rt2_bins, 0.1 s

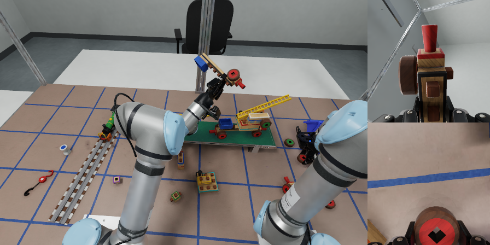R 459 -547 38, 0 0 -100, 99 -11 0, 52. L 613 -87 405, 60 -62 51, 40 -32 -86, 32. Camera -110 57 897, 67 3 -74, 6 -100 1

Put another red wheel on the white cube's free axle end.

0 128 128 128 128 128 128 222 128 128 128 128 128 128 255
